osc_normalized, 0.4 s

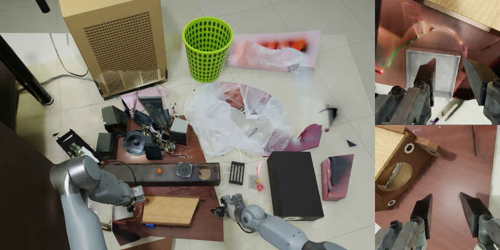R 368 -129 76, 25 49 -83, 42 -83 -37, 34. L 366 292 119, 3 0 -100, -93 -37 -3, 32. Camera 74 -16 1528, 48 3 -88, 2 -100 -2

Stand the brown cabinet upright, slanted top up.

[0.019, -0.004, -0.006, 0.066, -0.115, 0.203, 0.31, -0.135, 0.194, -0.163, 0.012, -0.001, -0.123, 0.36]
